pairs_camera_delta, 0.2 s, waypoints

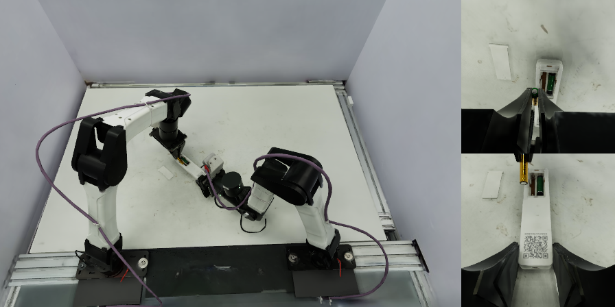R -97 84 964, -72 -42 56, 68 -61 41, 36. L -194 2 964, -20 47 86, 65 -59 48, 9. Camera 867, 1 -55 -83

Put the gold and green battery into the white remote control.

R: position x=+0 y=+0 z=+0 rotation rx=+0.1 ry=+0.0 rz=+0.1 grip=-36 | L: position x=+4 y=-11 z=+7 rotation rx=+3.3 ry=+2.2 rz=+0.4 grip=-9
